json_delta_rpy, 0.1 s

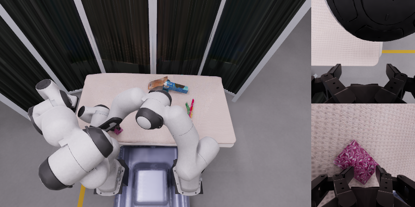R 276 243 26, 3 -43 -90, 0 -90 43, 44. L 280 471 237, 0 0 -100, -100 -1 0, 85. Camera -194 -38 1204, 50 -1 -86, 0 -100 1

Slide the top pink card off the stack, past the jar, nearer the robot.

{"right": {"position": {"x": 0.0, "y": -1.3, "z": 15.4}, "rotation": {"roll": 0.2, "pitch": 0.2, "yaw": -0.3}}}
